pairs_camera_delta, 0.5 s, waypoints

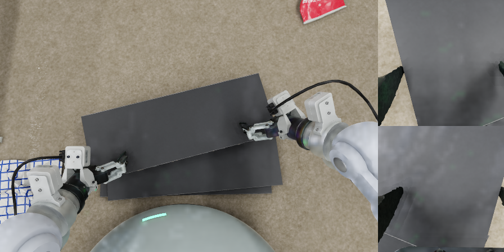R 174 -31 649, -40 -25 88, 84 -48 24, 101. L -212 69 626, 12 -39 91, 99 0 -12, 101. Camera 732, 2 -17 -99

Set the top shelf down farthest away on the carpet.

R: position x=-23 y=-48 z=+8 rotation rx=+0.0 ry=-2.5 rz=+2.8 | L: position x=+22 y=-78 z=+12 rotation rx=+0.7 ry=+3.4 rz=+4.0
